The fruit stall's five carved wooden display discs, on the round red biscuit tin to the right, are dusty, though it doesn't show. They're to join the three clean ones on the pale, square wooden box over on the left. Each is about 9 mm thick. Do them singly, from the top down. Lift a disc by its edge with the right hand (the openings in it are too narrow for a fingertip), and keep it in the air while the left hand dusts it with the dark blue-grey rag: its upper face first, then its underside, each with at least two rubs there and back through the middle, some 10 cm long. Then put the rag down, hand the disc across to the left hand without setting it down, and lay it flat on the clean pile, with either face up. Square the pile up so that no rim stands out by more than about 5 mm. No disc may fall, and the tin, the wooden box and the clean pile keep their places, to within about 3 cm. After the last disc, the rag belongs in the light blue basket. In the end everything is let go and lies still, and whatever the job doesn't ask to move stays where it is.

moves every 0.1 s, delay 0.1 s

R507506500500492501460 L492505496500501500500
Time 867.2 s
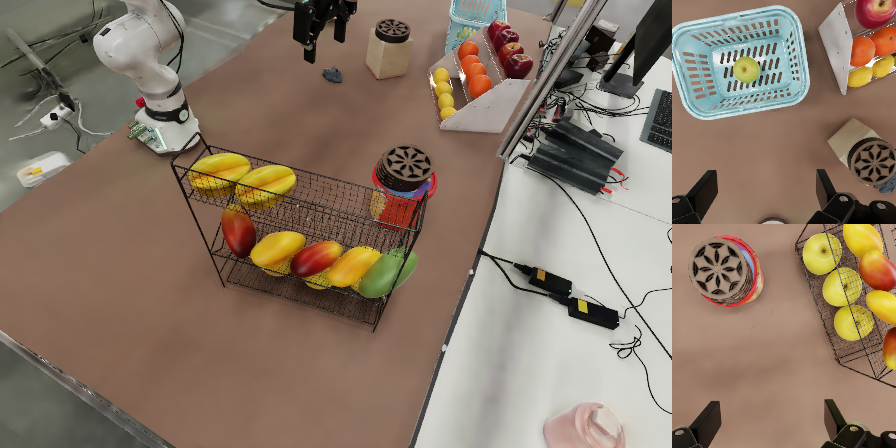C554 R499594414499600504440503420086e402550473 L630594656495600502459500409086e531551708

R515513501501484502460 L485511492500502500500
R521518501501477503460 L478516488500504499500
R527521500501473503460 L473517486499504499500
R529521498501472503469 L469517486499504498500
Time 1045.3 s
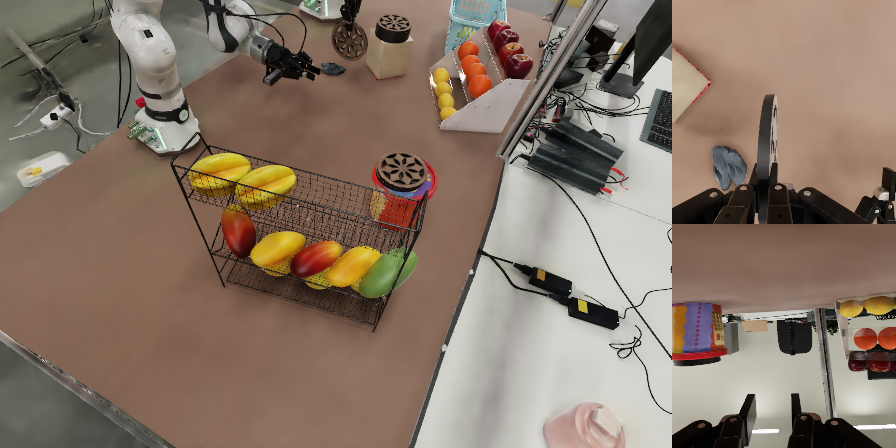C554 R495677525586512451550495586032e413559514 L521655567505600503458505409010e517557681

R522493461509504510500 L503491527511508489490
R521492463509504510500 L502491523511509488490
R522492462509504510500 L502489520511509488490
R522491462509505510500 L502488518512508487490
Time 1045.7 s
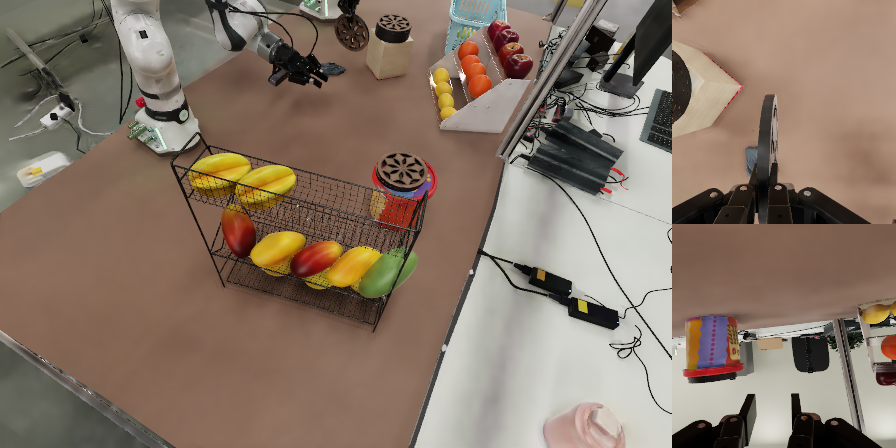C554 R501675513581524447556492582032e408554505 L522652575517598513452520414010e515556683

R521492465509504509500 L503488516511507488490
R522491465509504510500 L502488515512507488490
R523492464509504510500 L502489515512507487490
R522492466509504509500 L502491513512507488490
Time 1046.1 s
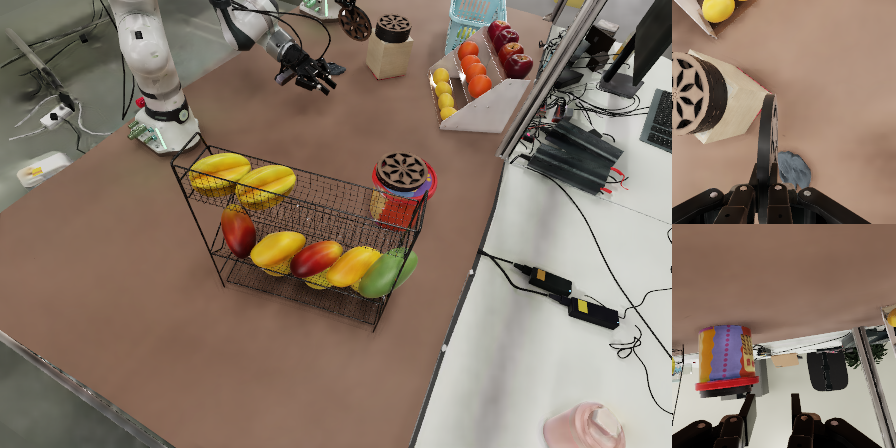C554 R507674501575535444562490578032e403551498 L523647581532592522450536421010e512556682

R524491466509504509500 L501492513512507488490
R526491466510504509500 L501493513512507488490
R527492469509504509500 L501494512512507489490
R528492467509504509500 L501493512512508489490
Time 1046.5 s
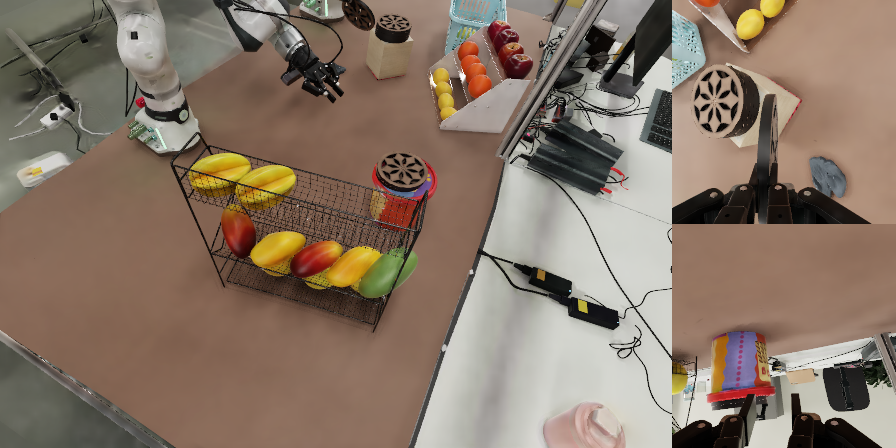C554 R513672489569545443567489573032e401549492 L524644587546584529451551429010e510556681

R529492466510505509500 L501492512513508488490
R527493468510505509500 L501493512513508489490
R527493466511506509500 L502493512514508489490
R528493466511506510500 L504494513514509489490
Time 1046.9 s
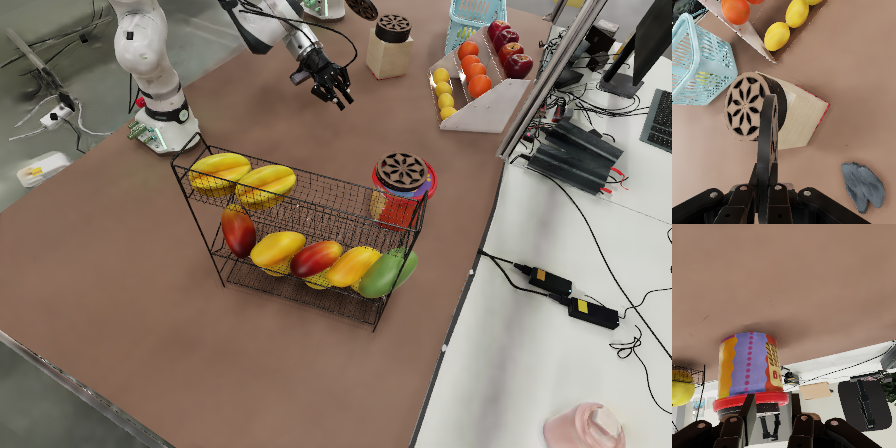C554 R519670478562555444572489568032e400549489 L525640592559573534455565439010e508557680

R527494468510505509500 L505495512514508489490
R530494467510505509500 L507498513514509489490
R531496466511505509500 L509501515515509488490
R531499468511505509500 L510503516514509489490
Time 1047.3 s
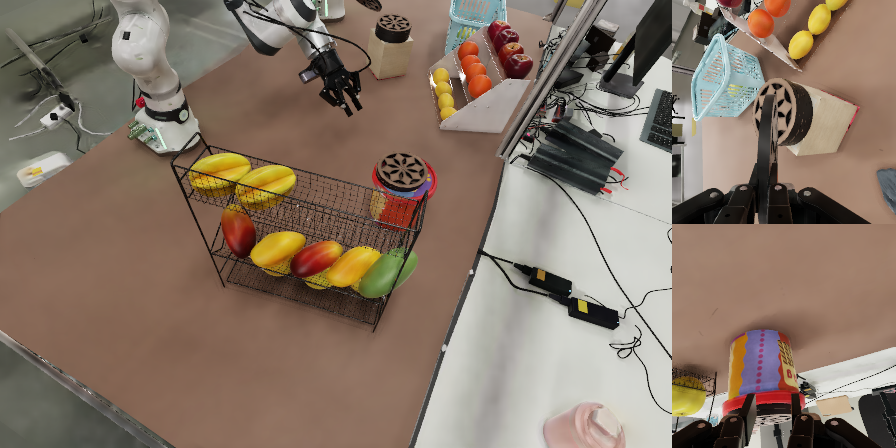C554 R525667466553565445578489562032e402549486 L527637596570561537460576449010e506558678

R534499466511505509500 L512507516515509488490
R535499465511505509500 L514509515515509488490
R535499467510504508500 L515510513515509488490
R537499465510504508500 L515513511515509488490
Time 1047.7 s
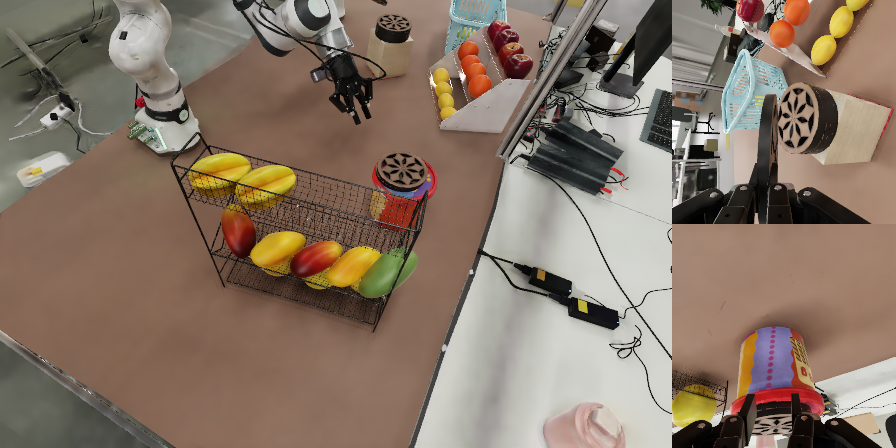C554 R530665455542574448583491555032e406551483 L532638600580547538468586461010e505559676

R537499464510504508500 L516515510516509487490
R537499466510503507500 L515515509515509488490
R538498464510504507500 L515517508516509487490
R538498462510504507500 L516517507516509487490
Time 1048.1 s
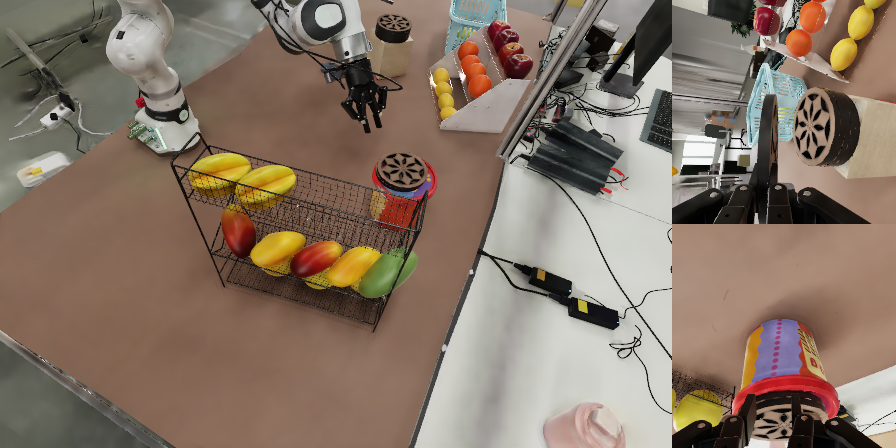C554 R537663444533582453587493549032e412553481 L536641602588532536477594473010e505561673

R536498463509504507500 L516515506516508488490
R536498462508505508500 L516516506516508487490
R536498464508505508500 L516515506516508487490
R536499467508505508500 L515515506516508488490
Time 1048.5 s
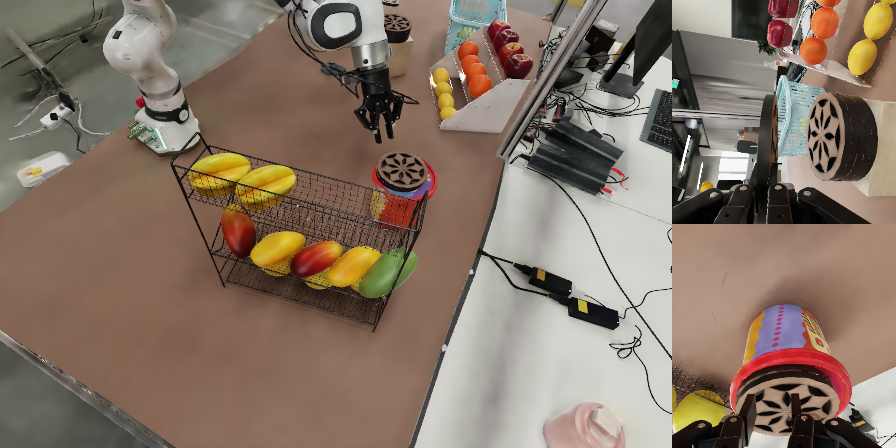C554 R543662432525587458590495543032e419556478 L541645603593516532489598485010e505564669

R531500477507503506500 L510512505513506491490
R528502481506502505500 L509511505510504494490
R525502485506502505500 L508509504508503496490
R523502486506502504500 L509508504507502497490
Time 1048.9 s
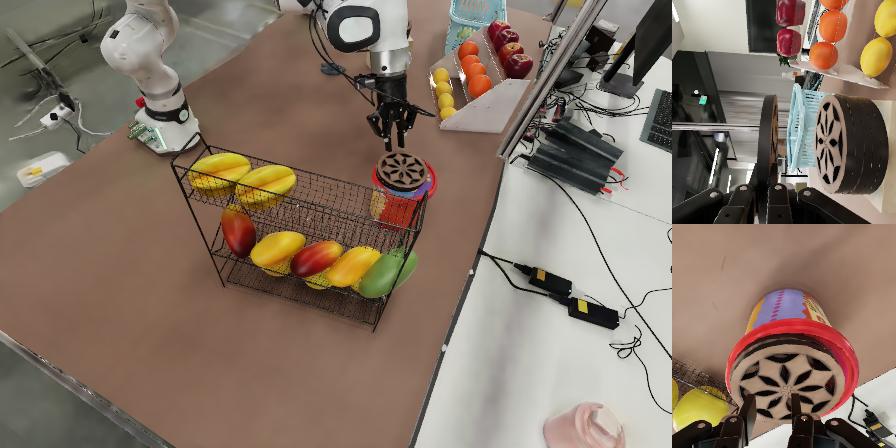C554 R548661425518591462592498539032e426561475 L544648604596506529496600493010e505566666

R522501487506501504500 L509508504507502497490
R521501489505501503500 L507508504507501498490
R519502491505500503500 L506509504506501498490
R518502493505500502500 L505509504506501498490
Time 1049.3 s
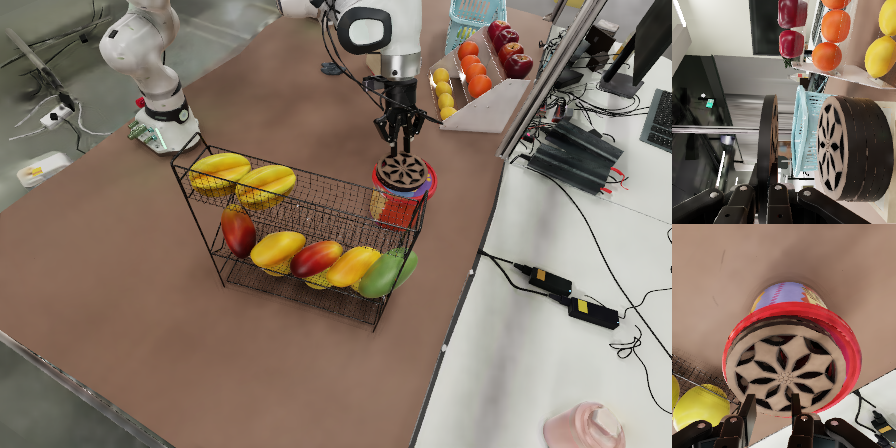C554 R551660420514592464593500537032e430564473 L546649604596503528498600495010e505567666

R517502494505500502500 L505508504506502498490
R516502494505500502500 L505508504506502498490
R515502496504500502500 L504508504505501499490
R514503499504500502500 L503507504505501499490
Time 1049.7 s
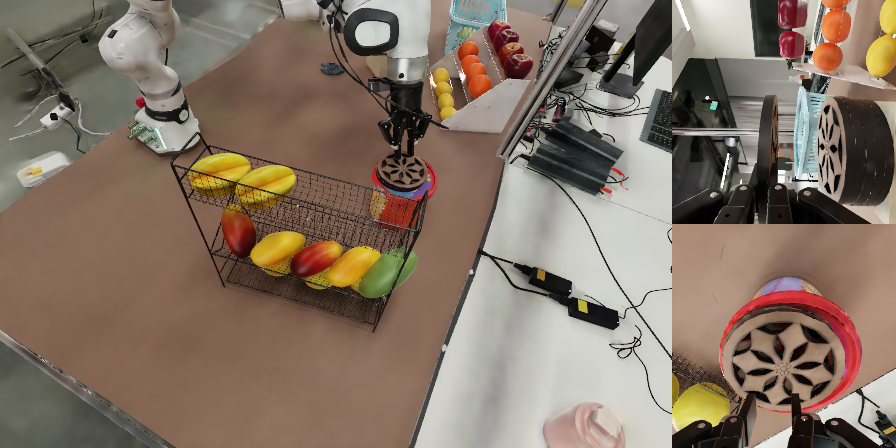C554 R552660418512593465593501536032e432566471 L548650605596501527499600497010e506567665

R512503501503499501500 L502506504504501500490
R511503503503499501500 L502506503504501500490
R510503503503499500500 L502505503504501500490
R509503503503499500500 L502505503504501500490
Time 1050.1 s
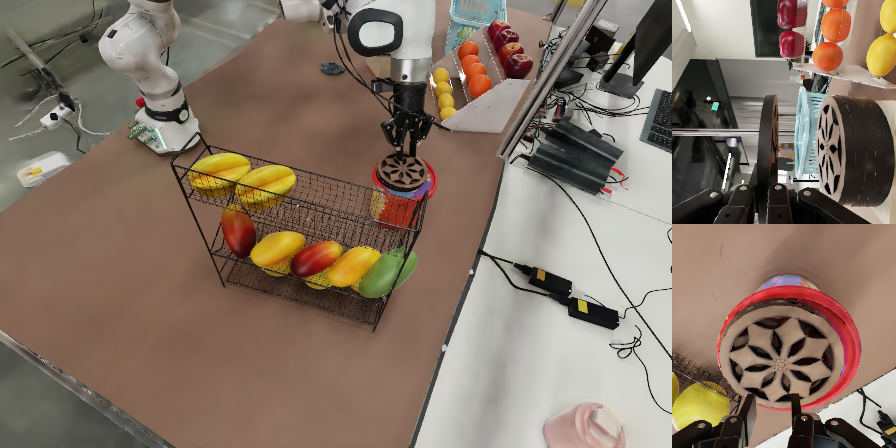C554 R553660417512593466593501536032e433567471 L548650605596501527500600497010e506567665

R508503502 L501505503504501500490
R506502501 L501504501503500500490
R503501500 L500503500
hold
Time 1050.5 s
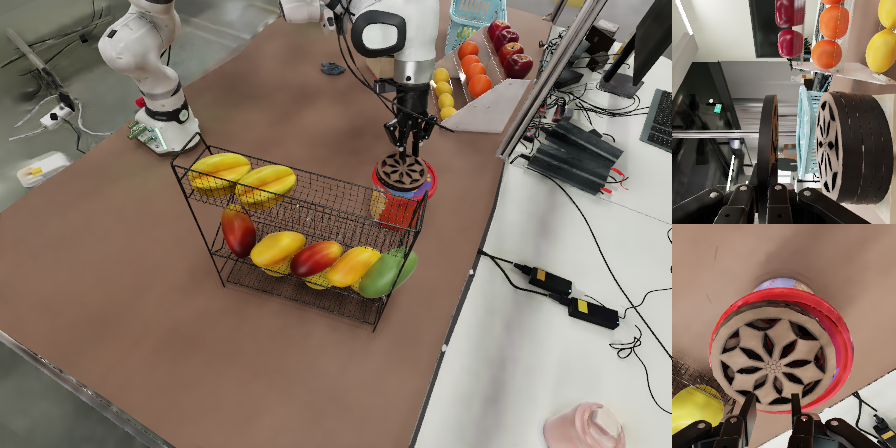C554 R556661418512594468593501537032e435568470 L548652606596500527500600500010e506568665

hold
L499499498
L499499498
R498500501
R498500501
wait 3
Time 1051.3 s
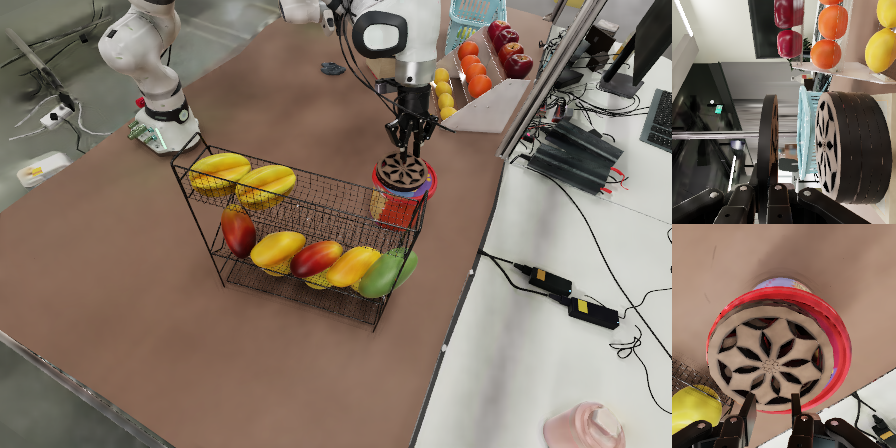C554 R556661418512594468593501537032e435569470 L548652606596500527500600501010e506568664

hold
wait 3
R502502489 L500508501
R506504477 L500516501
R511506466 L500523500
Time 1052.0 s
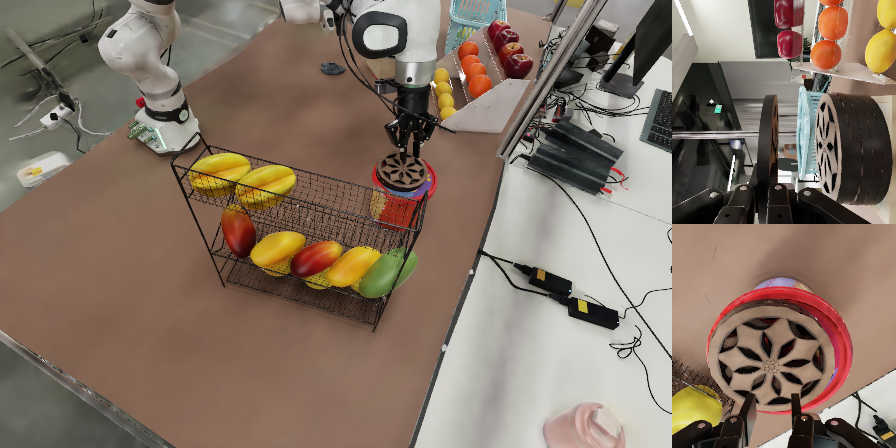C554 R555661416512594468593501536032e436569469 L548652606596500527500600501010e506569664

R517509459 L500527500
R518508469 L500522499
R520510472 L500524498
R520510476 L500524498
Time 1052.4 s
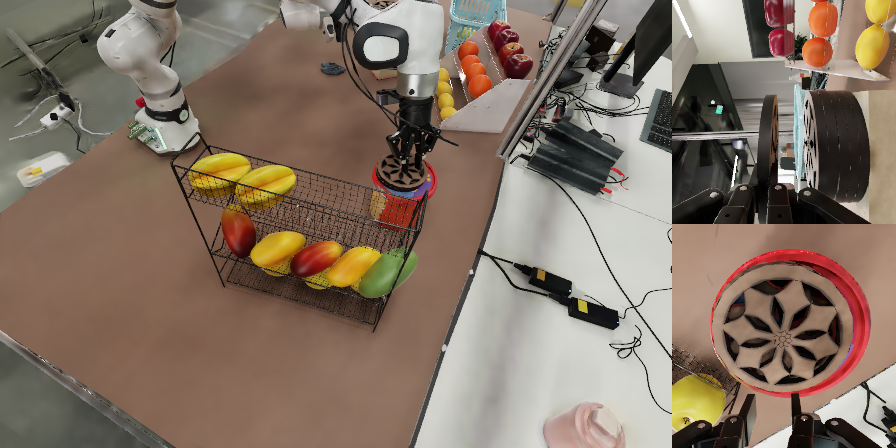C554 R557662407512594468593501536032e438573466 L548658606596499527500600503010e506571661

R519509477 L500524498497501500490
R516507481 L500520498497501500490
R515508483 L500515497497501500490
R514508486 L500511497497501501490
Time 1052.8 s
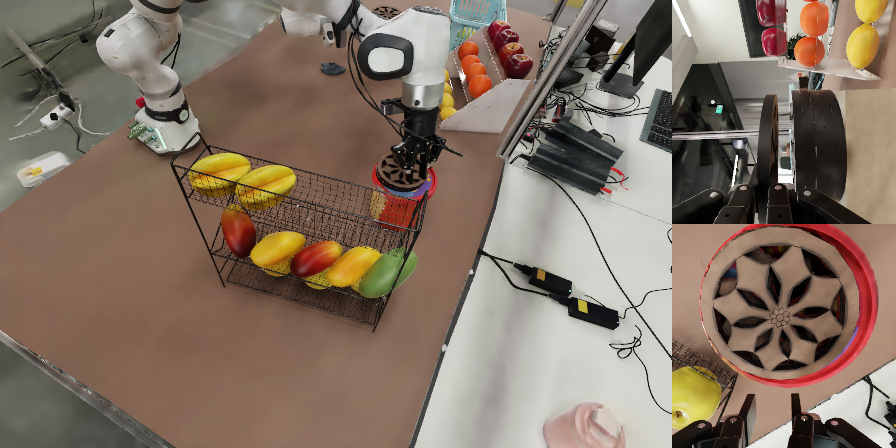C554 R559664401512594468593501536032e440576463 L548663606596499527500600503010e506574658

R513508488 L500508497497501501490
R513508488 L500507497497501501490
R512508489 L500507498497501501490
R511508489 L500508498497501501490
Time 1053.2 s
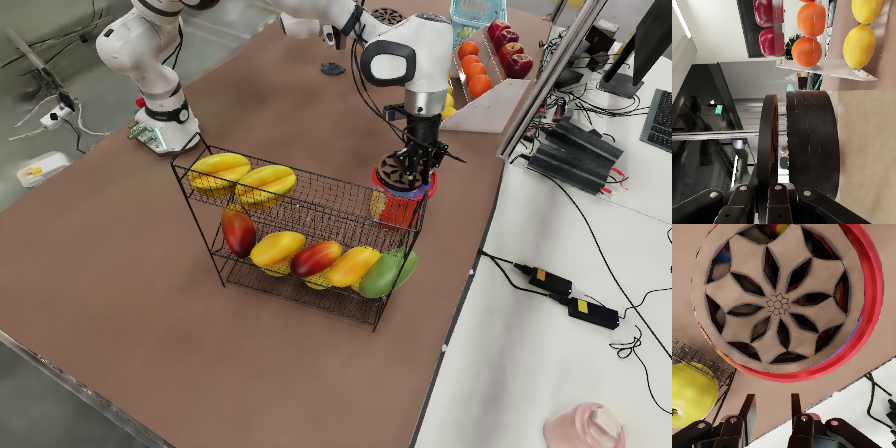C554 R560666399512594468593501536032e442579462 L548664606596499527500600503010e506575658

R511508489 L500509498497501500490
R510507491 L500508498497501500490
R510505493 L500508498497501500490
R509504495 L501506498497501500490
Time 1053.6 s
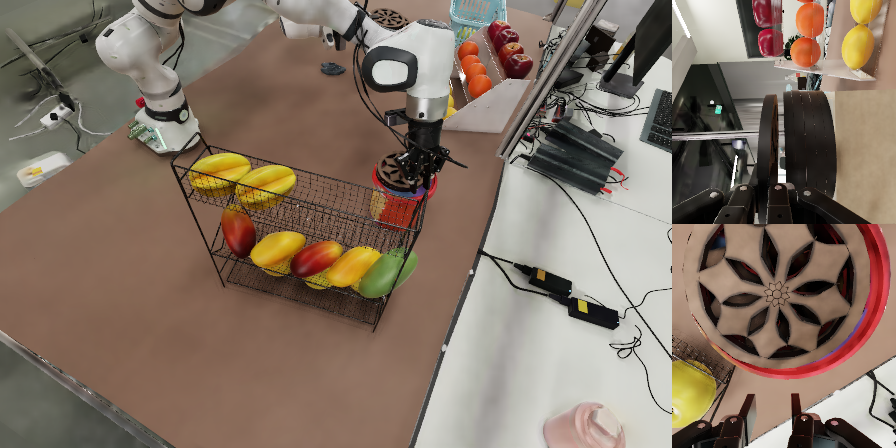C554 R561668397512594468593501536032e443581461 L548665606596499527500600503010e506575657

R508503497 L501505498497501500490
R507502497 L501505498497501500490
R507502498 L500505498497501500490
R506502498 L500505499
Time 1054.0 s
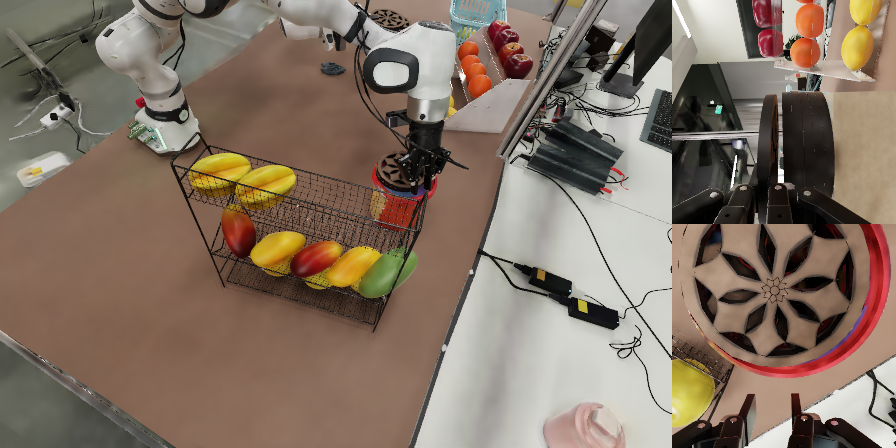C554 R562668396512594468593501536032e444582460 L548665606596499527500600502010e506576657

R505502498 L500503499
R503501499
hold
hold
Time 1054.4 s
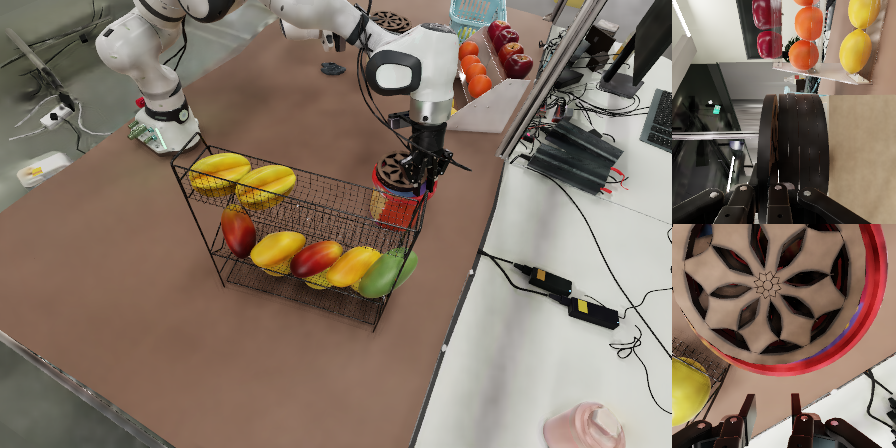C554 R563668396512594468593501537032e445583460 L548666605596500526500600501010e506576657

hold
hold
hold
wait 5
L500500500500500501522
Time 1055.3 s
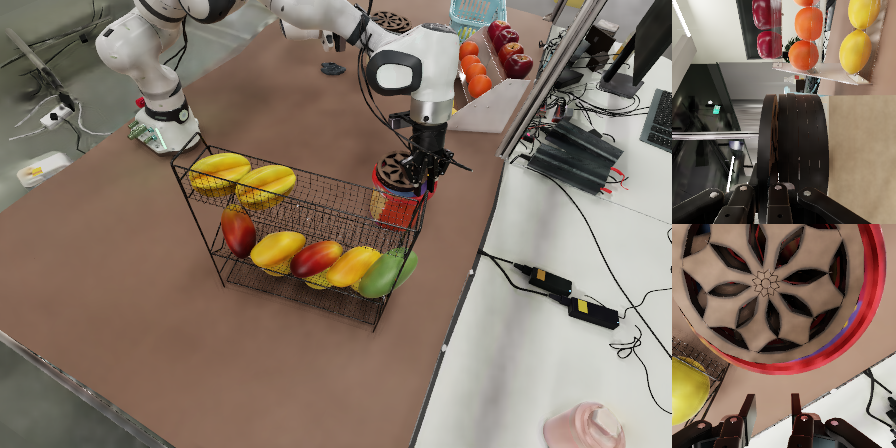C554 R564668396512594468593501537032e445584460 L548666605596500526500600501010e506576657

L500500500500500501522
L500499500500500501522
L500499501500500500513
hold
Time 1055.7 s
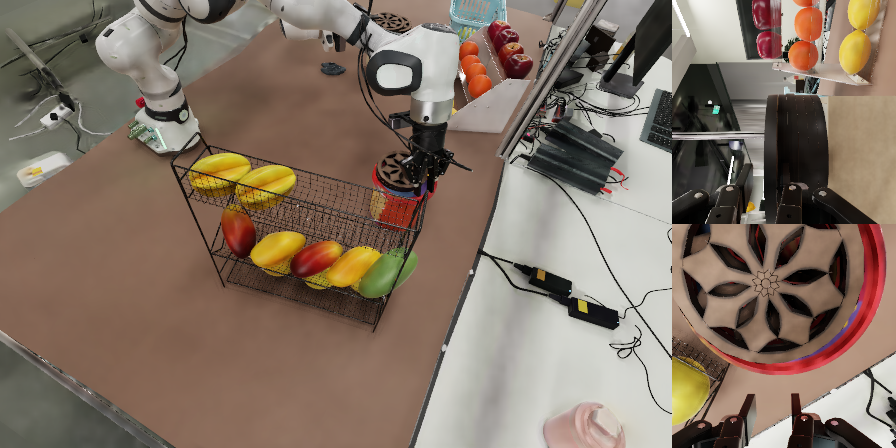C554 R564668396512594468593501537032e445584460 L548666605596500526500600501032e506576657

hold
hold
hold
hold
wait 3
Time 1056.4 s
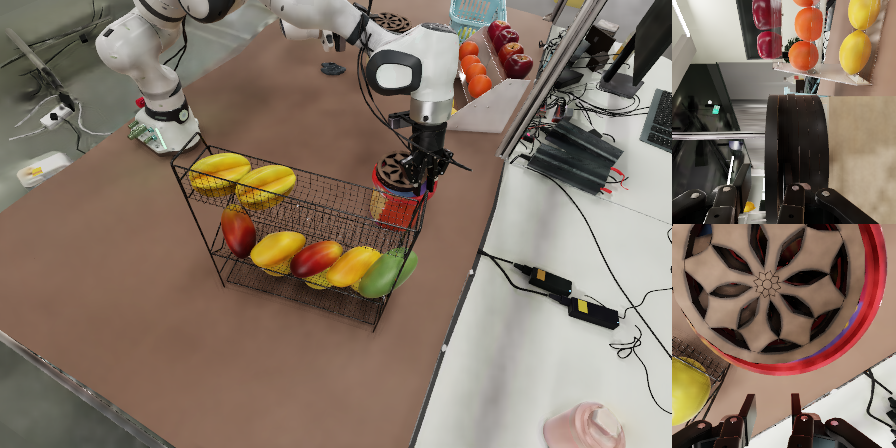C554 R563668396512594468593501537032e445583460 L548666605596500526500600501032e506576657

R499505503 L490500498499500503500
R498510506 L479501495499500506500
R498512508 L472501494497499514500
R499512510 L467502493495499521500
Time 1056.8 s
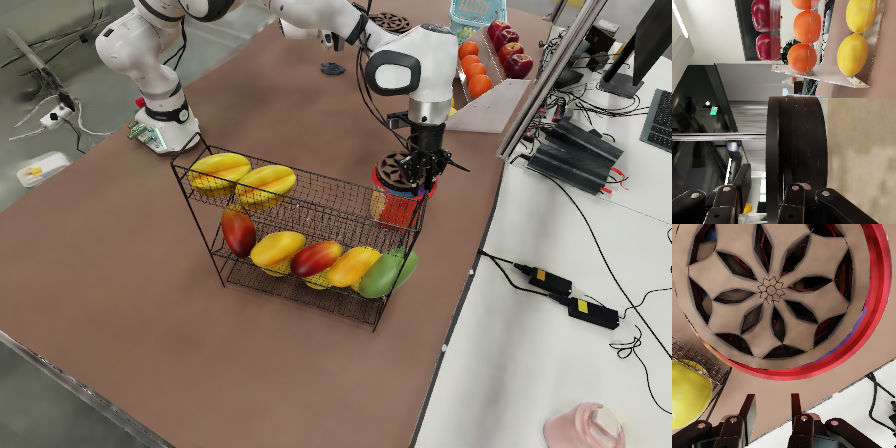C554 R562670397510595469593502537032e445583460 L545667604597504525496600499032e505574658

R501508509 L474501495494498525500
R502504507 L483499497494498527500
R503501503499501497500 L494499501496498520467
R503500500498502497500 L500500506498498513467
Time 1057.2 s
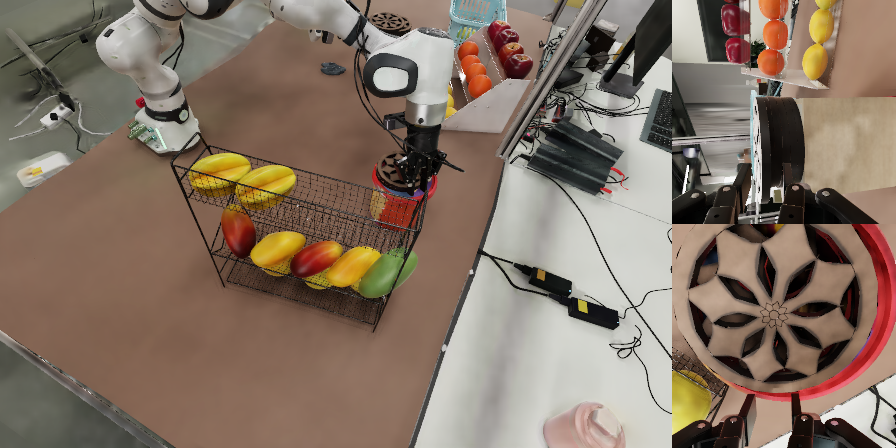C554 R561672400510595470592503538032e444582461 L537666600593527524474596492030e506569664

R504499499498502497500 L502503509500499507470
R505500498498502497500 L499506509502499504480
R506500498498502497500 L498507508502499503491
R506500498498502497500 L497506507502499503500
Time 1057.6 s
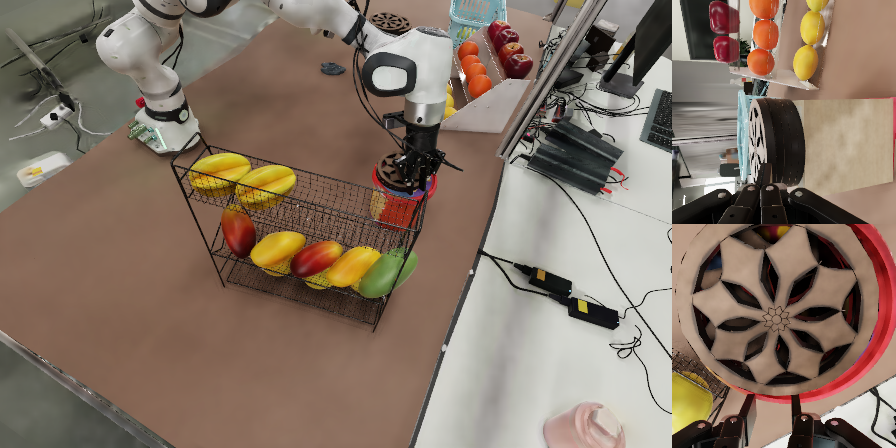C554 R561672400510595470593502538032e444581461 L538666601592531524470595491000e507565667

R505500498498501498500 L498505505
R503500497 L500502503
R502500497
R501500496
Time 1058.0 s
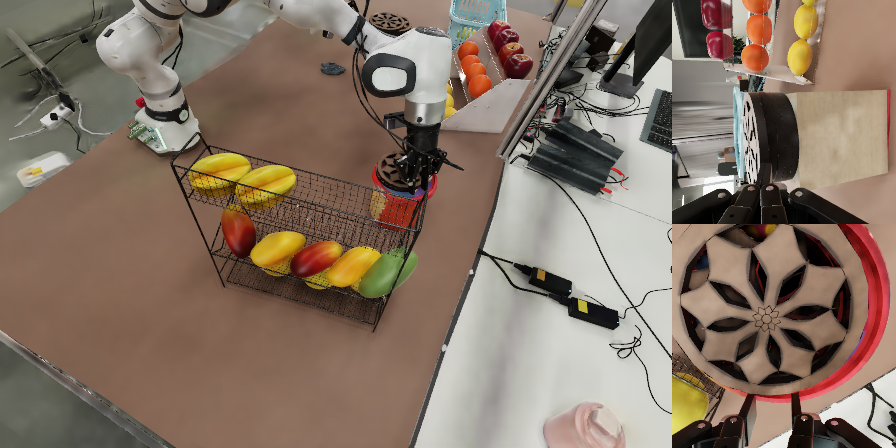C554 R562672400512594469593500537032e444581462 L538667603591533525468594492000e508565667

R500500497
R500500498
L504501501498500507500
R500501500 L508503503496500515500
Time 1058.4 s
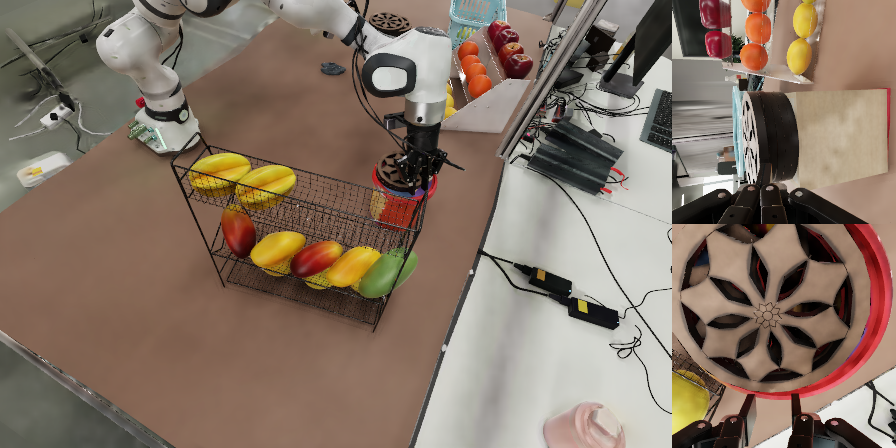C554 R562672400512594468593501537032e444581462 L538668603590534525467594492000e509564669

L515501505494500520500
L521497508493500522500
R499501503 L522494510495500515500
R498501506 L520493511497501508500
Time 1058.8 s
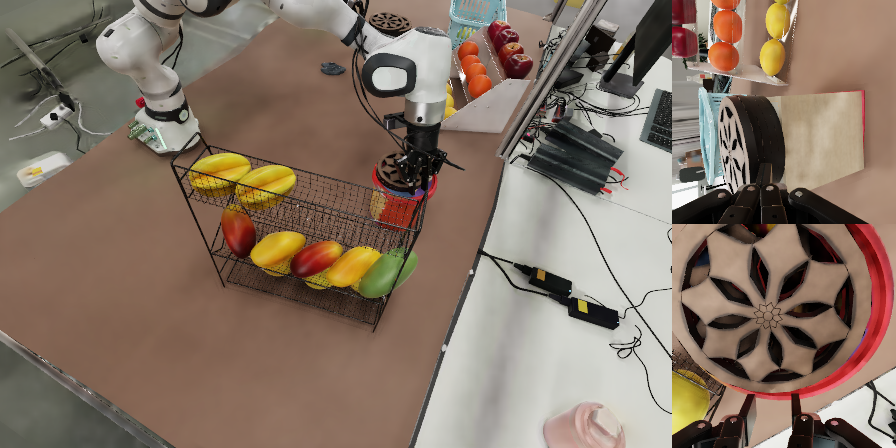C554 R562672400512594468593501537032e444581462 L542669603581554524447584486000e511559676

R497500509 L515496511
R495499511 L510501509
R493498513 L507503507
R491496513 L507502504
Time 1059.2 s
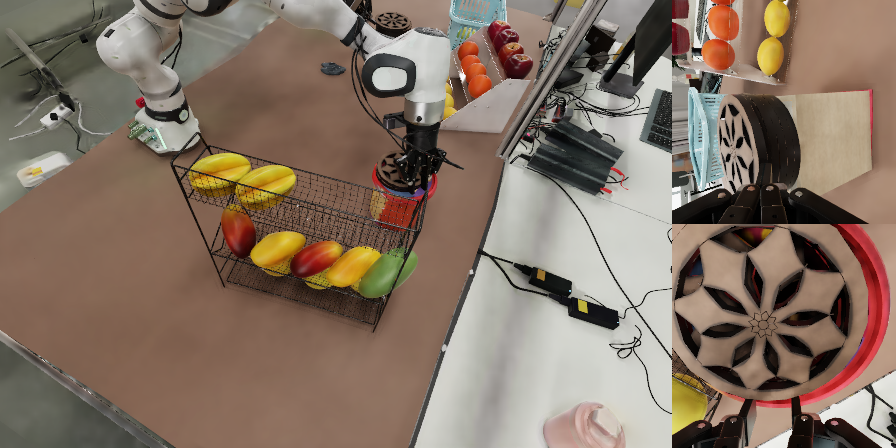C554 R562673402512594468593501537032e444581463 L546668605579557522445582485000e511555682

R490496514 L506501502
R490496514 L505500501
R490496514 L505499500
R490497514 L504499500
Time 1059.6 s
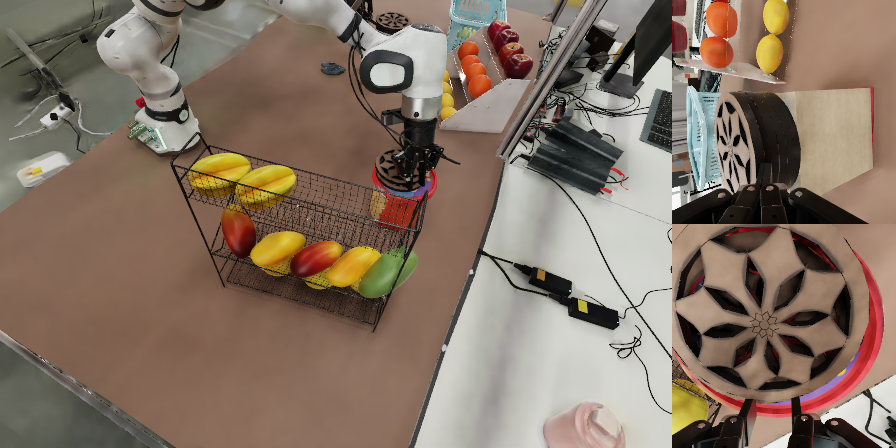C554 R561673406512594468593501537032e443579464 L547668606579557523445582485000e512555683

R490497513 L504499499
R491497512 L504499499
R492496510 L503499499
R492496508 L502499499
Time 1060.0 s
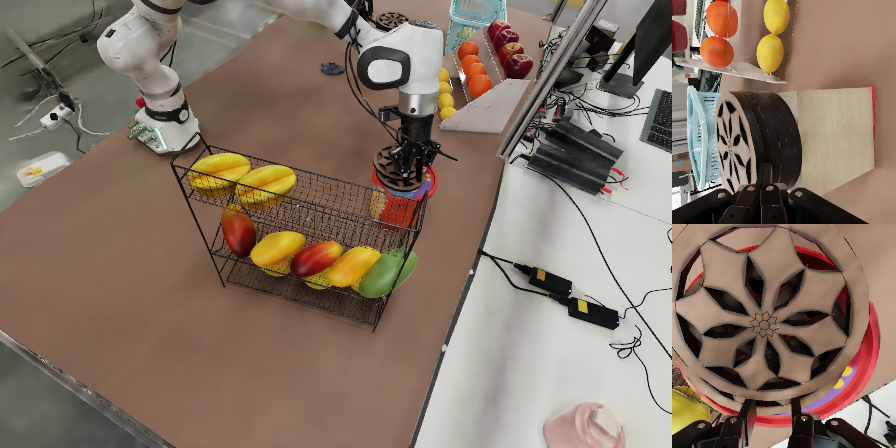C554 R559673409512594468593501537032e442577465 L547668606579557523445582485000e512555683

R493496506
R494497504
R496495502
R497494500
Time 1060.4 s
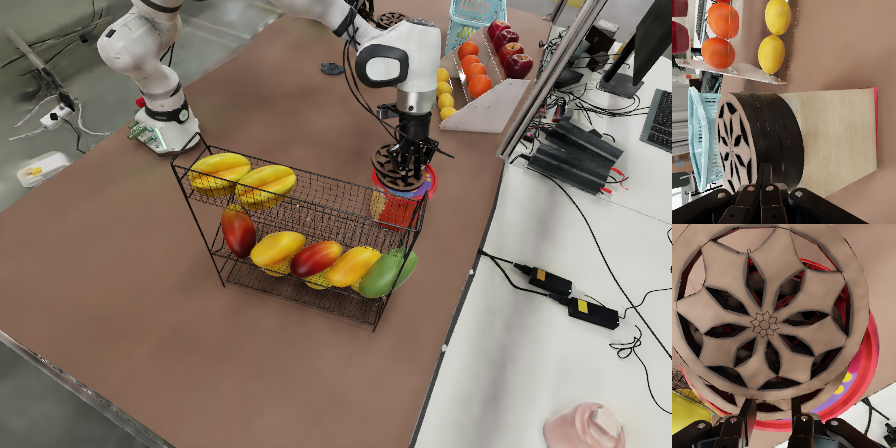C554 R558673410512594468593501537032e441576466 L548668606579557522445582486000e512555683

R497485502
R496478505
R495474507
R493478507
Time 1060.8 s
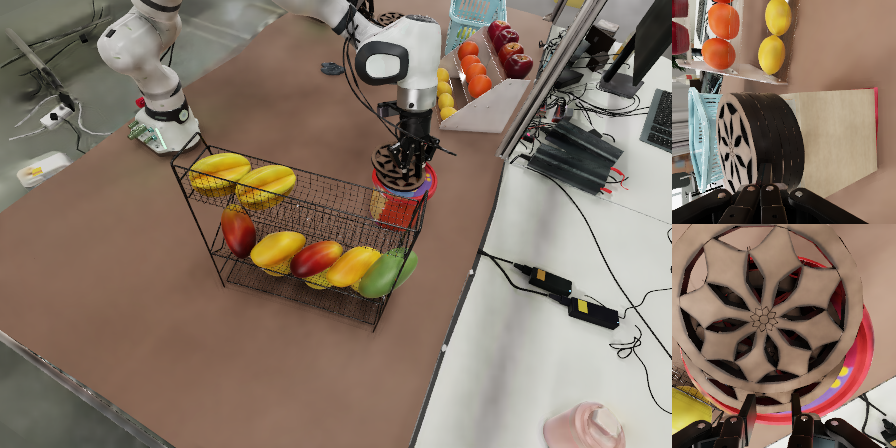C554 R559669410513594467593500537032e440574466 L548668606580556522445583486000e512555683

R490482510
R488487511
R488490512501501503500
R488490512501501503500
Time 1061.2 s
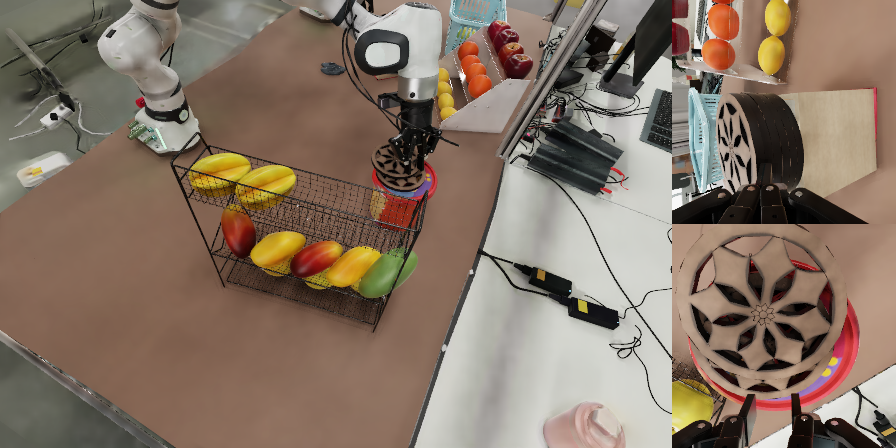C554 R559665412514593467593499537032e438572468 L548668606580556522445583486000e511555683

R488490511
R489490511
R489490510
R489492508
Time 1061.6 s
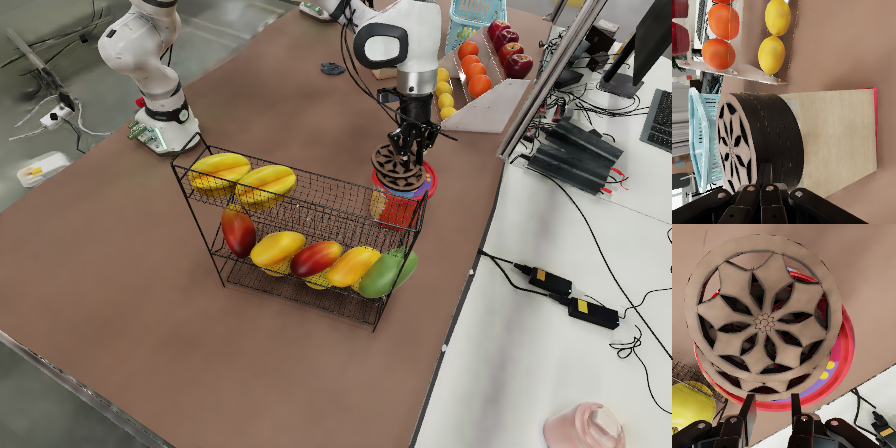C554 R558663414514594467593499537032e437571469 L548668606580556522445583486000e511555683

R490494506
R491496504
R491497504
R492497503
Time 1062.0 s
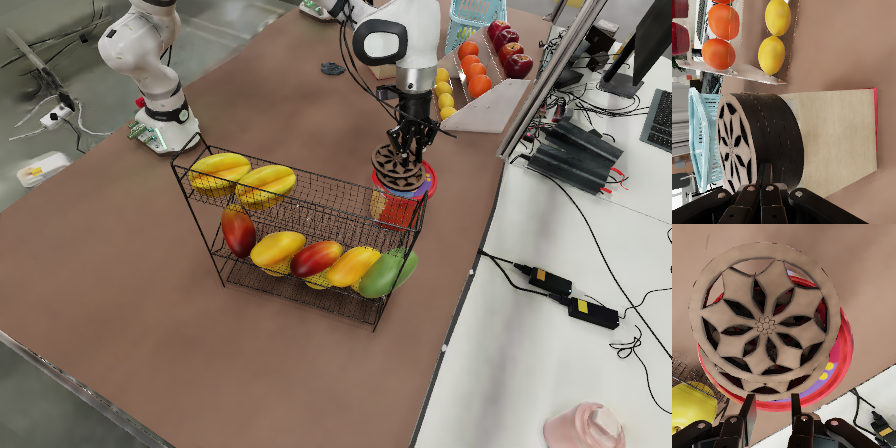C554 R558663415514594467593499537032e436570469 L548668606580556522445583486000e511555683

R492496503
R494496503
R496497503
R498499502
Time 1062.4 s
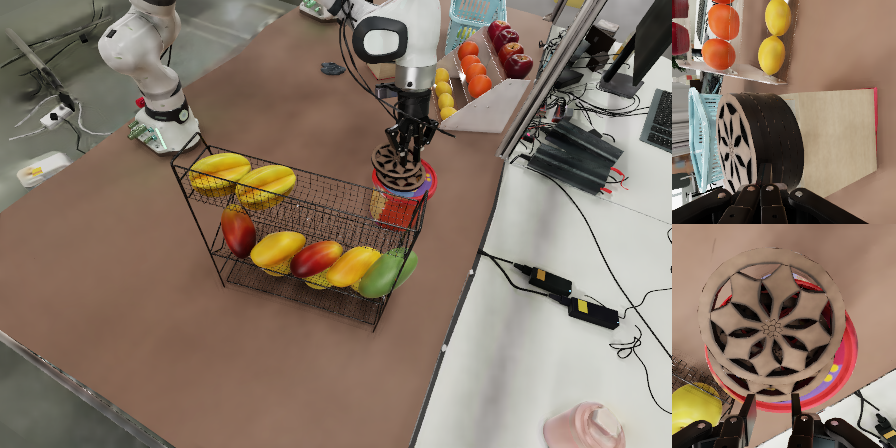C554 R556662416511594468593501537032e436570469 L548668606580556522445583486000e511555683

hold
hold
R500501499
hold
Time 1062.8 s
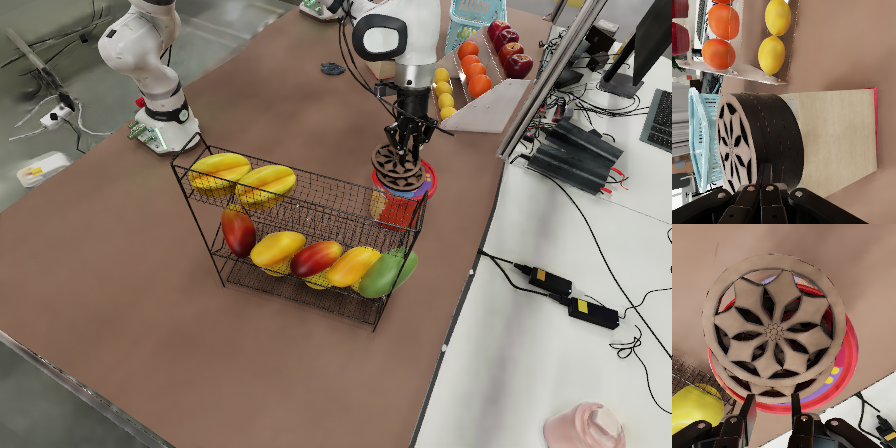C554 R555662416511594468593502536032e435569469 L548668606580556522445583486000e511555683

hold
hold
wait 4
R499500505496494503500 L489500497499498501500
R497501510491489507500 L477500494497496502500
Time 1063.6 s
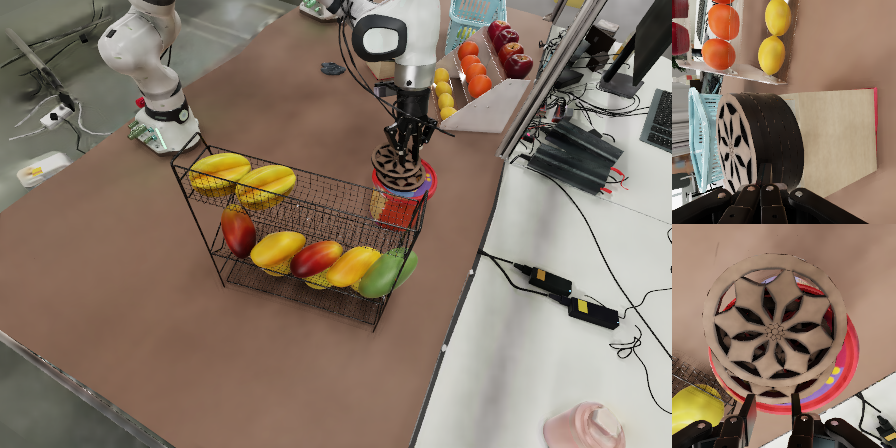C554 R555662416511594467593502537032e436569470 L548668606580556522445583486000e511555683

R494502516487484510500 L467503493494492507540
R491502521486481513500 L460505494492488511540
R489502523485480514500 L459509495490485514540
R488500521485480515500 L461513496489484515540
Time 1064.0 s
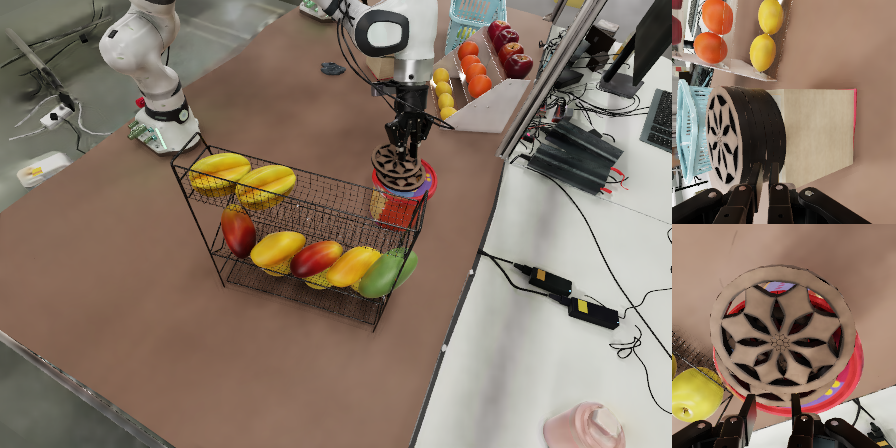C554 R555663421508589456585517550032e436569473 L538669605574563523442577475022e510555683

R487499519485479515500 L463518497488484516540
R487499517484479515500 L464521499488484516540
R486499516484479515500 L465523501488484517540
R486499516484480515500 L467524503488483517535
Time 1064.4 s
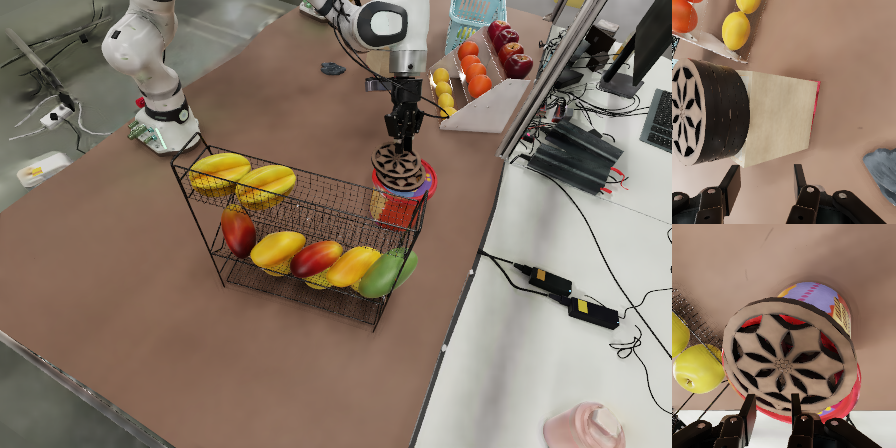C554 R553663426507583445573533560032e435568477 L529673604562574525437567460056e510555684

R486499516484480516500 L469525506488483517525
R486499516484480516500 L469525508487483516516
R487498516484480516500 L470525509487484516506
R487498516484480516500 L470525509487484515500
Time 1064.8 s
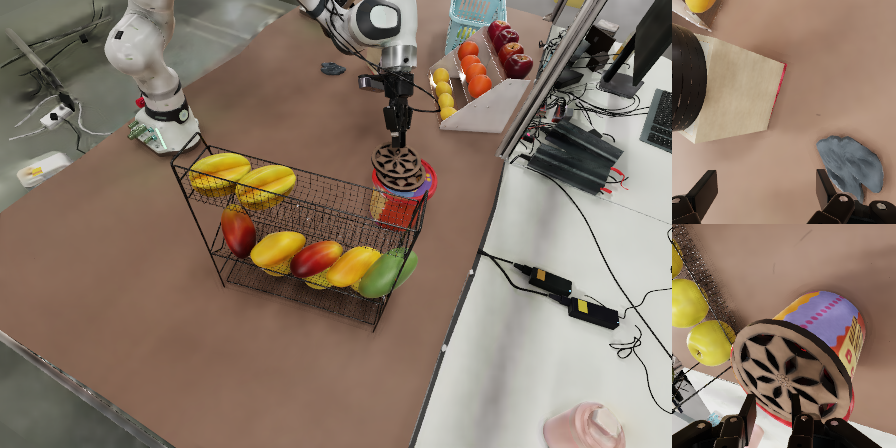C554 R550664433509573432553555565032e434566481 L519681604544587523436548441086e511554685

R487498516484480516518 L472526509487484515500
R487499516484480516518 L473527508488483515500
R487500516484480516514 L474528508488483515500
R487501516484481516505 L476529507488483515500
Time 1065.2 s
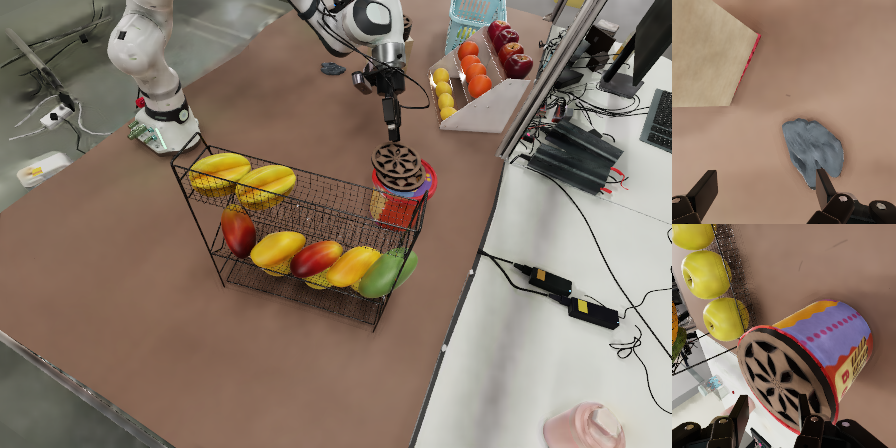C554 R548664438515562423531571563050e433565485 L511689606527595517440531426086e511553687

R487501515483481516500 L477530506487483515500
R487502515483481516500 L478530505487483515500
R488503514484481515500 L480529504488484515500
R489503511486483514500 L483526503489486513500
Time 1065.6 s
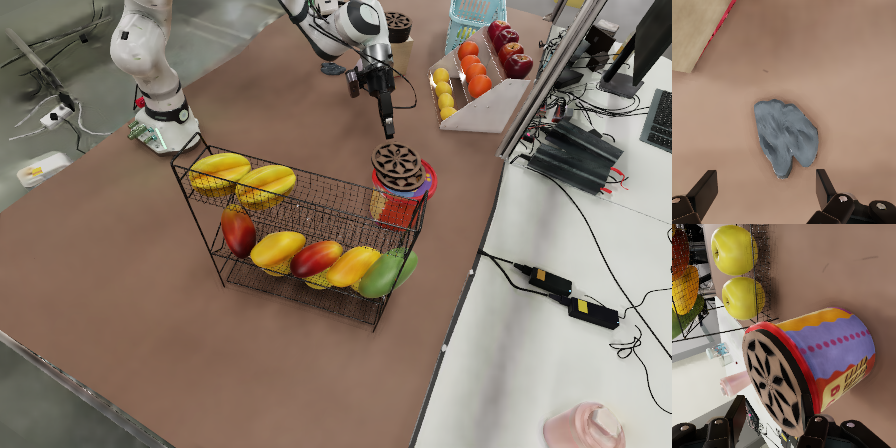C554 R546666443521553418513582556050e432564488 L505697606513599509447515416086e512553688

R490502508488486513500 L485523502491487511500
R491500505489489511500 L487520501494491508500
R493499503491491509500 L488518500497494506500
R494498503492493508500 L490515498499495505500
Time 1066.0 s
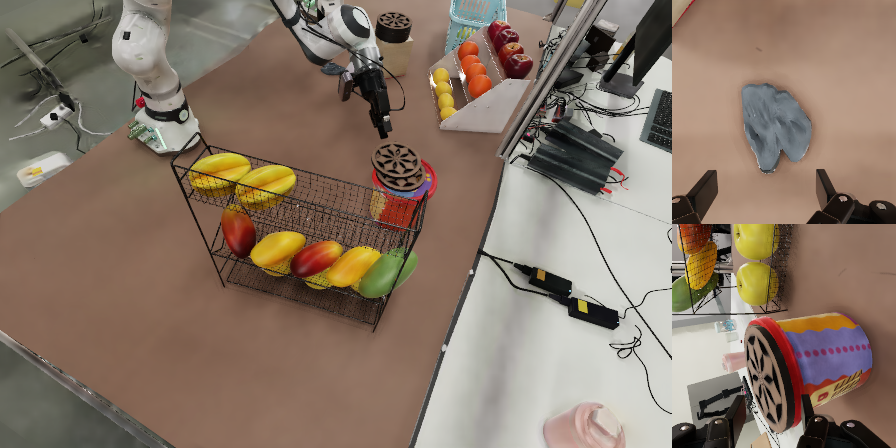C554 R544668447529545416497588546050e431564490 L501704608504600501455502411086e514554687

R495498502493494507500 L491514497499496504500
R495498502493495507500 L492514497499497503500
R495498501494495507500 L492514497499498502500
R495498501494495507500 L492514497
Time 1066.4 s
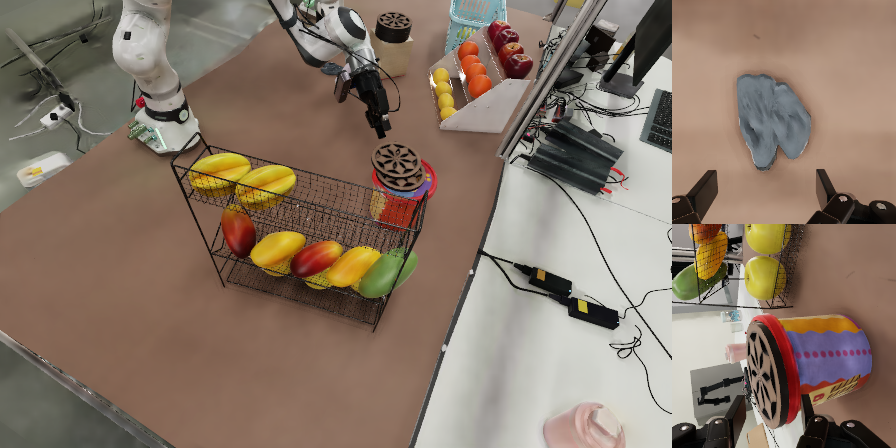C554 R543669448532542415491590542050e431564491 L500707608501600501457501410086e515555685

R496498500495496506500 L493511497
R497497499496497505500 L494508497
R497496498497498504500 L496506496
R498496497497499503500 L497505495
